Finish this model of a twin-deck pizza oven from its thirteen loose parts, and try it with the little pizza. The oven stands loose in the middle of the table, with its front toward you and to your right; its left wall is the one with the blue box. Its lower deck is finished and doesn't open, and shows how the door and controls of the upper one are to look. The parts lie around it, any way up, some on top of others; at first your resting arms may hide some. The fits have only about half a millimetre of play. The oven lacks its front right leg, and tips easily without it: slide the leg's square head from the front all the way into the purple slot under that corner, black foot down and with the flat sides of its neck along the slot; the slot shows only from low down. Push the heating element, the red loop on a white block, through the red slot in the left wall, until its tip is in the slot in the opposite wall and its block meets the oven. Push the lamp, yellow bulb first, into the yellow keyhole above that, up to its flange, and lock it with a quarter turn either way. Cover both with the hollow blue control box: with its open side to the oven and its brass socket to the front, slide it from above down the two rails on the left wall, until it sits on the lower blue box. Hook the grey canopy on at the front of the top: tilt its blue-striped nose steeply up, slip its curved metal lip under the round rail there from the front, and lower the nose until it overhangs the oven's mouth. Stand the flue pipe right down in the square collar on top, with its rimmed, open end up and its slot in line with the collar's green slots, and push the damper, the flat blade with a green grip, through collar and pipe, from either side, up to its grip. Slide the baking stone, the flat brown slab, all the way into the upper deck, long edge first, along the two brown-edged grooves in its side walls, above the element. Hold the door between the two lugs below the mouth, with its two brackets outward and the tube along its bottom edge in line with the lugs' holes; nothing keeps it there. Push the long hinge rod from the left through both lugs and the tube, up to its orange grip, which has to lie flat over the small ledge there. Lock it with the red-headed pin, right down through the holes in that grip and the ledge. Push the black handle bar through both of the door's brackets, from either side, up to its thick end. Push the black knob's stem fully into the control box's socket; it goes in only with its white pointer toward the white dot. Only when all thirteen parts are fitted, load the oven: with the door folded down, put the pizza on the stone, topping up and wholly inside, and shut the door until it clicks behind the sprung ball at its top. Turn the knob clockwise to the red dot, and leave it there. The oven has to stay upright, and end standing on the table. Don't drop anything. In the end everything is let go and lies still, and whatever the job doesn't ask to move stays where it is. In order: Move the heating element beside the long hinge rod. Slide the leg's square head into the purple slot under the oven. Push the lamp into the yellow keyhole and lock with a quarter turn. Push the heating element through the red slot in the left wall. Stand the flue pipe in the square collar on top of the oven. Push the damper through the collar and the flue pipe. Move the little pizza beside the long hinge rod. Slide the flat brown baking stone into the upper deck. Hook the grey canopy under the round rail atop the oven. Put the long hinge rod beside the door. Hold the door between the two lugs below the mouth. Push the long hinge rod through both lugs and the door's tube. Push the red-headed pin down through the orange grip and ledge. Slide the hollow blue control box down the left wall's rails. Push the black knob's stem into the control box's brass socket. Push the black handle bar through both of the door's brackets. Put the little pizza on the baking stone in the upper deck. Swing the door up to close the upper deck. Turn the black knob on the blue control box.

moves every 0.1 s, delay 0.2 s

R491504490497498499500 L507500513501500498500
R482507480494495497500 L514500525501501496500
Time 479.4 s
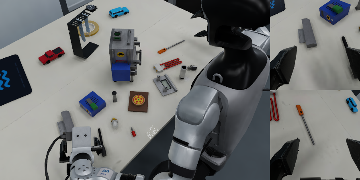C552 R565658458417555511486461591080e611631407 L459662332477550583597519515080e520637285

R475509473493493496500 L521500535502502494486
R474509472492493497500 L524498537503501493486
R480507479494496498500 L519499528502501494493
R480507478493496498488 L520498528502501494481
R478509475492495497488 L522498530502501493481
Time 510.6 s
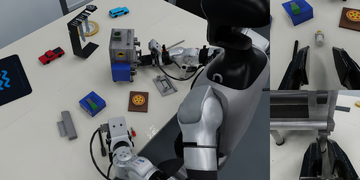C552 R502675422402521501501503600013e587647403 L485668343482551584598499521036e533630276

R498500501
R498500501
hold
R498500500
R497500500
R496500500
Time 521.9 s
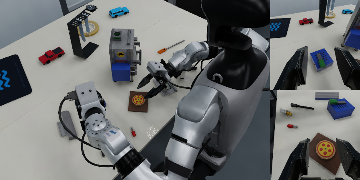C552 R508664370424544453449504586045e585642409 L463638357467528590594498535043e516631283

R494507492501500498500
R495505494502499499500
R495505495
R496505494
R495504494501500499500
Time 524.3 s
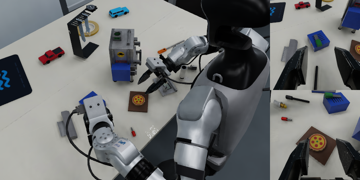C552 R511665380427552456449501586045e587637413 L471647346473543586595498531043e525627277

R516491533 L519518475491503498500
R518493534500502499500 L520518474490503498500
R518493535500503499500 L519519474490503498500
R518493535500503499505 L520519474491503498495
R519494535500503499505 L520519473491503497494
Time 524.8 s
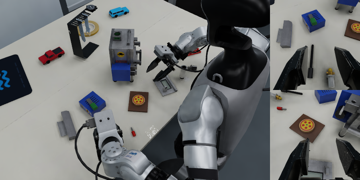C552 R519664394428555459451502587045e597629415 L480656335478556580596498528043e533623274

R519494535 L520520473490503497500
R520494536501503500500 L520521472490502497500
R521495537502503499500 L521522471490502496500
R521496536502503499500 L521522472490502496500
R521496536502503499505 L514514482493501497500
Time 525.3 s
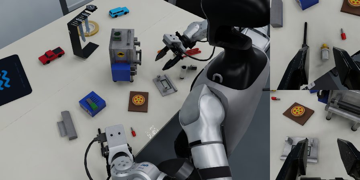C552 R529664409428558461454503589049e604623415 L488664325483567572597499523038e540620273

R524498537502503499506 L508508490496500498500
R524498537503503499500 L505504495
R526500536503503499500 L505503496
R528500536503503499500 L505503496
R529501535503503498500 L505503496
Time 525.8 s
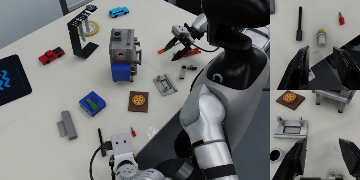C552 R538664422429561464457503590055e607619414 L490667321485571568598500522038e543619273

R530502534504503498500 L504502498
R532504531503503498500 L502501499
R531504528503503499500
R522502521502503499500
R520502516502502499500
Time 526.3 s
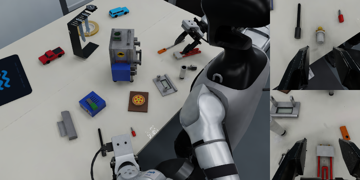C552 R550667434430563467460503591055e608620413 L491668320486572568597498522038e543618273

R519503513
R518502513
R515501512502502500500
R513500510502502500500
R512499509
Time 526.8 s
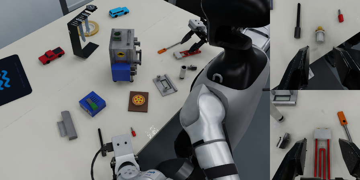C552 R557670438430564468461503592055e607622413 L491668320486572567597498522038e543618273

R511499508
R511499508
R510499509502502499500
R509499508
R507498506
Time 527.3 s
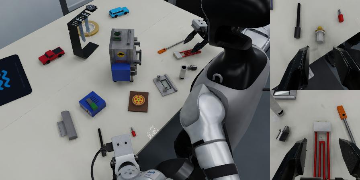C552 R560671440430564469461502592055e607624413 L491668320486572567597498522038e543618273

R505497505
R504497504
R504497505
R504497505
R504497505
R503497503
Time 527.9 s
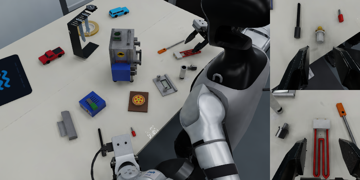C552 R561671440430565470462502592055e607624413 L491668320486572567597498522038e543618273

R502498502
R501498501
hold
hold
hold
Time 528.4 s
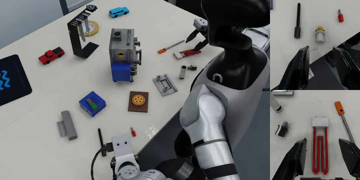C552 R562671441430565471462501593055e607623413 L491668320486572567597498522038e543618273

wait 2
L499506505
L498512509501500499500
L497517512
L497519511
L498517510
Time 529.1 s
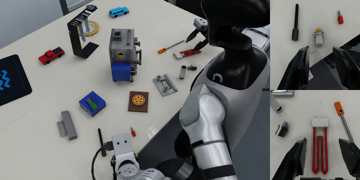C552 R562671441430565471462501593055e607623413 L491671323487571569597497522038e542620273

L498515509
L498512506
L498509505
L498505502500500500494
L498503502500500500494
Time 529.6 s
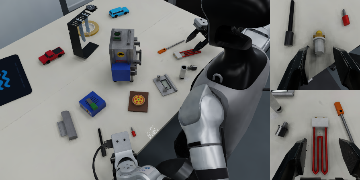C552 R562671441430565471462501593055e607623413 L490677327487572569597496522038e539625274

L498501501500500500491
L498500502500501501493
L498500501
L498500501
hold
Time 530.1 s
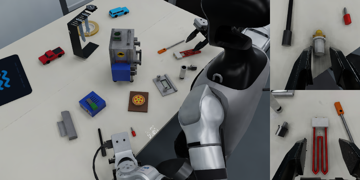C552 R562671441430565471462501593055e607623413 L490677327488572568597495523026e538625274

hold
L499499500500500500474
L500499500500500500474
L500500500500500500487
L500500500500500500487
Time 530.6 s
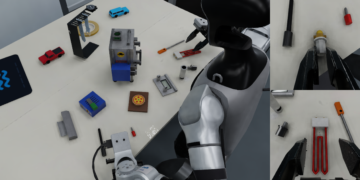C552 R562671441430565471462501593055e607623413 L490677327488572568597496522014e538625274

L500499500500500500487
L500497500
L500494500
L501485500
L501478501
L501483502
L500491502
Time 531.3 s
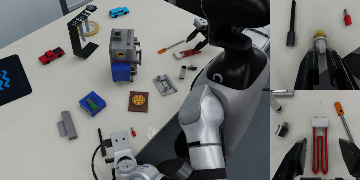C552 R562671441430565471462501593055e607623413 L490674327487573567597497522014e538624274

L500497501
hold
hold
hold
hold
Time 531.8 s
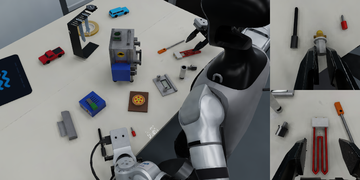C552 R562671441430565471462501593055e607623413 L489671327487572568597497522014e538622273

hold
hold
hold
L497498515501500499490
L493497529502501499490
L495498525
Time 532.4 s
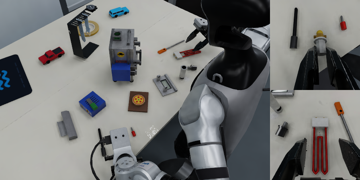C552 R562671441430565471462501593055e607623413 L490671328488572568597496522014e537623274

L497497524503501498490
L496494530504502498490
L495492532504502499490
L498491532504503498490
L498489533504503497490
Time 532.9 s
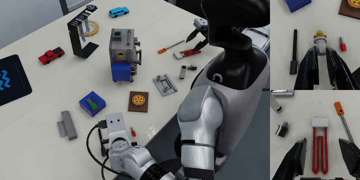C552 R562671441430565471462501593055e607623413 L486668342490568573598495518014e527627277

L497486537505504498490
L499486535505504498490
L500485535505505498490
L499484533505505499490
L499480536505506499490
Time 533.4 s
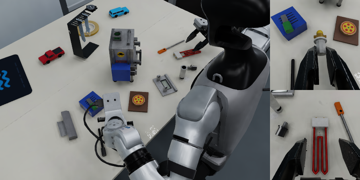C552 R562671441430565471462501593055e607623413 L485660358496561579599492511014e515630284

L500476540505507500490
L503471544506508501490
L505470544506508501490
L506478537505507501490
L506487527503505501490
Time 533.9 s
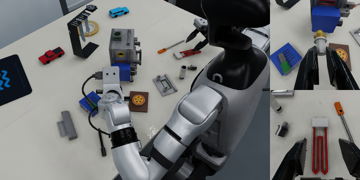C552 R562671441430565471462501593055e607623413 L486647377505552585600494498014e504632295

L505493519502503501490
L503491517503503502490
L501491515503502502490
L500492513503501502490
L499492510502501503490
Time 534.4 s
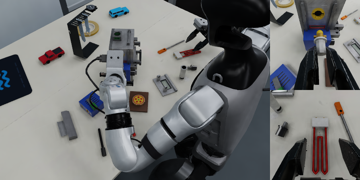C552 R562671441430565471462501593055e607623413 L489643386511549586599495490014e499633304

L498493510
L496494511
L495496510
L495496509
L495495508
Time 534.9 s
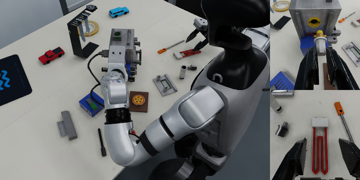C552 R562671441430565471462501593055e607623413 L490642390513548587599495488014e497633307

L495494507
L495495505
L495495504502499502490
L495494504502499502490
L495494504502499502490
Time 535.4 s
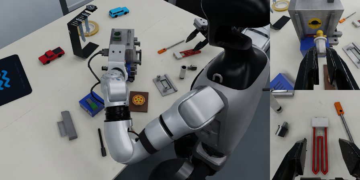C552 R562671441430565471462501593055e607623413 L490643391513549586599495489014e497633309

L496494504502499502490
L497495503
L498496502
L499497501
L499498501
hold
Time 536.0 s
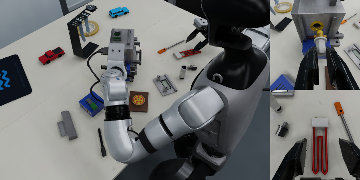C552 R562671441430565471462501593055e607623413 L489641391511548587599496489014e497633309

hold
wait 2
L498499501500499501490
L497499501500498502490
L497500502
L499501502
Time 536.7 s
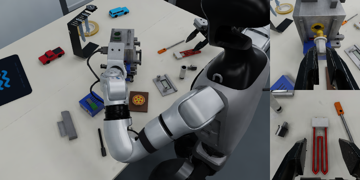C552 R562671441430565471462501593055e607623413 L489641392510547588599498490014e497633310

L501501503
L501503502
L500503502
L500503501
L500503501
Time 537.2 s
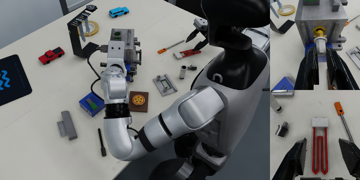C552 R562671441430565471462501593055e607623413 L488640393509547588600499491014e496633311

L500503501
L500502500
L500502500
L501502500
L501502500
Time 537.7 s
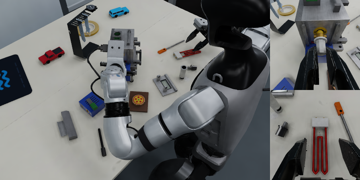C552 R562671441430565471462501593055e607623413 L488640394509547588600498491014e496633312

L501502501
L501501502
L500500503
L500500503
L500501504
L500501505
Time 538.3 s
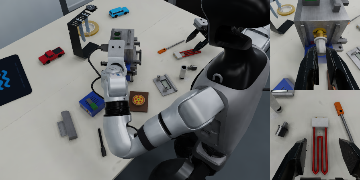C552 R562671441430565471462501593055e607623413 L488641395509548587600498491014e496633313

L500500505
L500500505
L500500504
L500500504
L500499506
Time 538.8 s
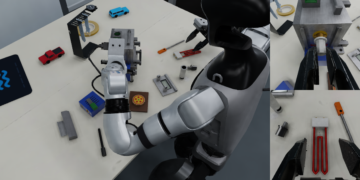C552 R562671441430565471462501593055e607623413 L488641397509548587600498491014e496633315

L500499507
L500499506
L500499504
L500499503
L500499503
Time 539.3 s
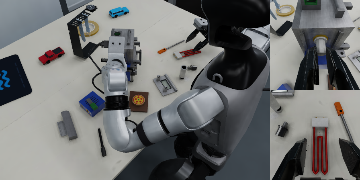C552 R562671441430565471462501593055e607623413 L488641399509548587600498491014e495633317

L501499503
L500499503
L500500500
L500500500
L500499499
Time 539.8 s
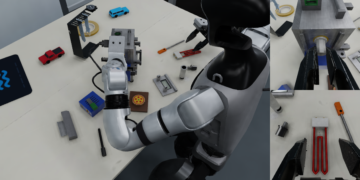C552 R562671441430565471462501593055e607623413 L489641399509549587600498491014e495633317

hold
hold
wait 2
L501499501
hold
L500499501500500508490
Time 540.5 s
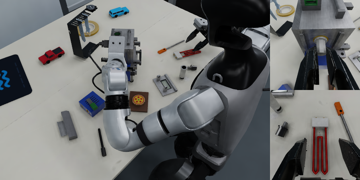C552 R562671441430565471462501593055e607623413 L488641399508548587600498491014e495633317

L500499500500500516490
L499499500501500522490
L499499501501500524490
L499499501501500524490
L499499500501500524490
L499499500501500524490
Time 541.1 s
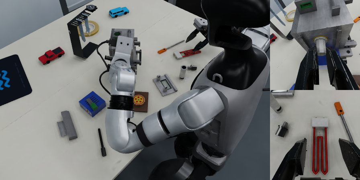C552 R562671441430565471462501593055e607623413 L489641399494549587596526492014e495633316

L499499500501500524490
L499499500501500525490
L499500500501500525490
L499499500501500525490
L499499500500500524490
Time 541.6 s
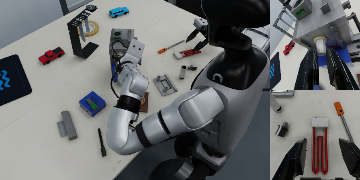C552 R562671441430565471462501593055e607623413 L489640399478542588581558492014e495632314

L498499500500500524490
L498499500501500524490
L498499500501499525490
L499499500501499525490
L499499499501499525490
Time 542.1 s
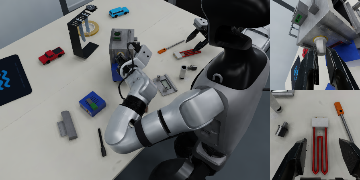C552 R562671441430565471462501593055e607623413 L490640399465531588556583493014e494630315

L499499499501500525490
L499499499501499525490
L498499500500499525490
L498499500500499525490
L498499499500499525490
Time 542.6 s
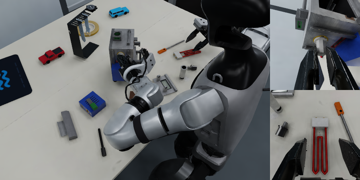C552 R562671441430565471462501593055e607623413 L491640399456516588523597494014e493629318

L498500499501499517490
L498500499500499509490
L499500500500500503490
hold
hold
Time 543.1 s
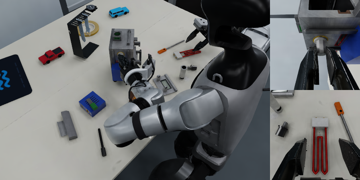C552 R562671441430565471462501593055e607623413 L491640399454507589503600494013e493629321

R495506498
R490512497
R487516495
R487518494499500498500
R490516495
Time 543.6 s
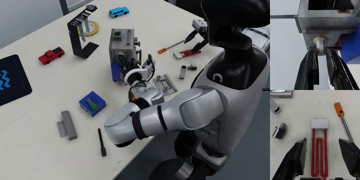C552 R559673440429565471462501593055e606625413 L491640399454506589502600494013e493629321

R490515494
R492512495
R494509496
R496505498500500500495
R497504498500500500495
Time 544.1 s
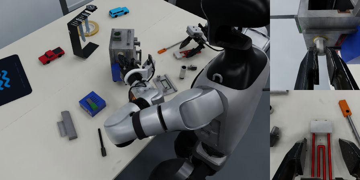C552 R556678438430566471463502593055e604628413 L491640399454506589502600494013e493629321

R498503499500500500491
R499502499499500500494
R499502498
R499501498
R499501498
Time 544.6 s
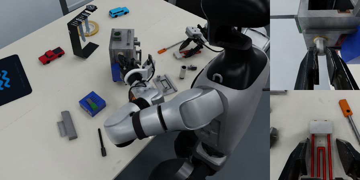C552 R555679439430565472464501593045e604628413 L491640399454506589502600494013e493629321

hold
R500501500500500500460
R500500500500500500460
R500500500500500500468
R500500500500500500468
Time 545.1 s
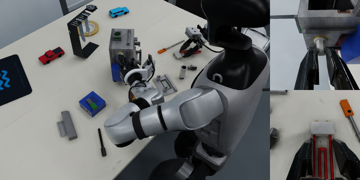C552 R555679438430565471463502593033e604628413 L491640399454506589502600494013e493629321

R500500500500500500468
R500497500
R500494500
R500486500
R499477501
R497481501
R496489501
R497495502
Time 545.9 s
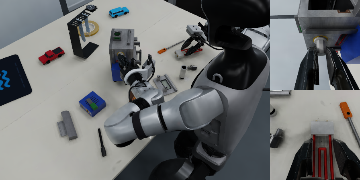C552 R556675438431566470462503593033e606625413 L491640399454506589502600494013e493629321

R498496503
R498496503
R498496503
R499497502
R499498501
